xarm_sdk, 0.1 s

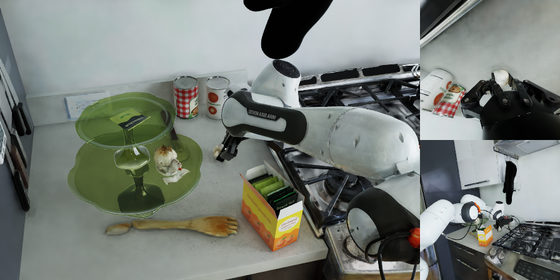R 869 21 21, 37 25 -90, -78 60 -16, 38. Camera 38 470 822, 70 -35 -63, -44 -90 1
arm.set_servo_cartesian([869.1, 21.0, 21.3, -170.1, 24.6, -123.4])
arm.set_gripper_position(368)

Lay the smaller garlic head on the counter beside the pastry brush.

arm.set_servo_cartesian([871.2, 20.2, 21.3, -169.5, 24.3, -123.3])
arm.set_gripper_position(1)
